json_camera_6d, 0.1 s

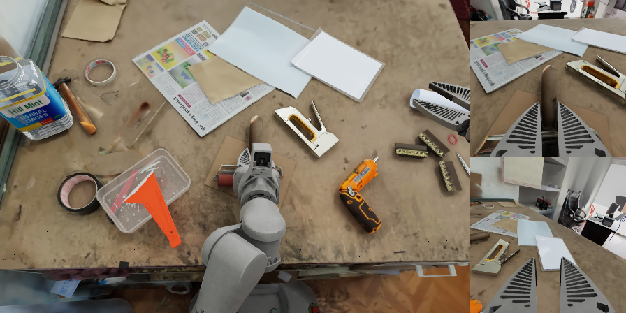R 438 -139 707, -54 -51 66, 73 -68 7, 46. L 51 -6 807, 2 -41 91, 100 7 1, 29. Camera 762, 3 -40 -92
{"right": {"position": [0.438, -0.139, 0.707], "rotation": [-0.416, -0.523, -0.744, 0.729, -0.681, 0.071], "gripper": 0.046}, "left": {"position": [0.051, -0.006, 0.807], "rotation": [0.067, -0.908, -0.413, 0.997, 0.070, 0.008], "gripper": 0.029}}

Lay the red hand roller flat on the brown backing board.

{"right": {"position": [0.438, -0.139, 0.707], "rotation": [-0.417, -0.523, -0.743, 0.729, -0.681, 0.071], "gripper": 0.047}, "left": {"position": [0.052, -0.002, 0.809], "rotation": [0.072, -0.911, -0.406, 0.997, 0.075, 0.008], "gripper": 0.000}}
